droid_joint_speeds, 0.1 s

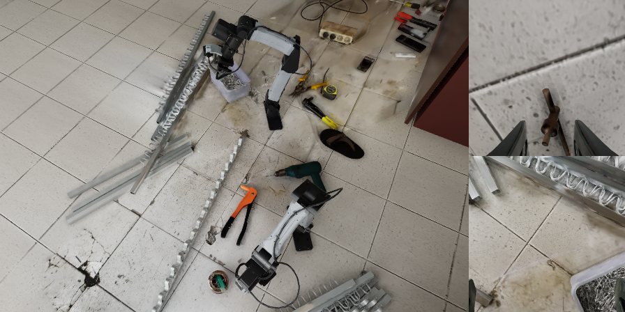R joints -13 77 99 -83 -7 -12, 278 -356 305, 49 1 -87, 1 -100 -1, 98. L joints 41 93 55 -51 0 6, 203 485 31, 1 0 -100, 57 -82 0, 34. Camera 325 724 1282, -6 -53 -85, -99 11 0

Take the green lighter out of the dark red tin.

[0.00, 0.00, 0.00, 0.00, 0.00, 0.00, 0.00, 0.00, -0.08, 0.04, -0.07, -0.02, -0.07, 0.65]
